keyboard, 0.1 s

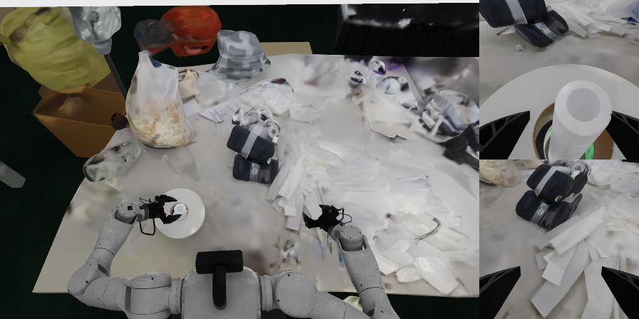R 353 1183 456, -35 58 74, 91 2 41, 89. L -299 1275 508, 73 57 36, 45 0 -89, 89. Camera 1416, 1 85 53, 100 -1 0

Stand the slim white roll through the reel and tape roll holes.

L> a1 r1
